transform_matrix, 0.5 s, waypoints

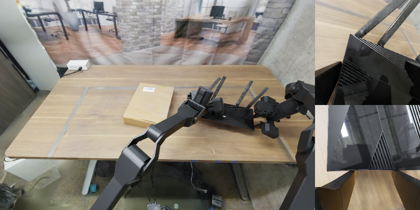R 448 -421 64, 26 29 -92, 93 -32 16, 51. L 537 -205 81, 70 -49 -52, -23 -84 48, 86. Camera 23 19 639, 68 2 -73, 1 -100 -2
right matrix: 0.247 0.934 0.258 0.448 0.902 -0.319 0.290 -0.421 0.353 0.162 -0.922 0.064; gripper: 0.051
left matrix: 0.676 -0.232 0.700 0.537 0.218 -0.844 -0.490 -0.205 0.704 0.483 -0.520 0.081; gripper: 0.086

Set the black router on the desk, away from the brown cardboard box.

right matrix: 0.234 0.936 0.264 0.455 0.898 -0.312 0.311 -0.420 0.373 0.164 -0.913 0.030
left matrix: 0.677 -0.254 0.691 0.535 0.215 -0.830 -0.515 -0.221 0.704 0.497 -0.507 0.051
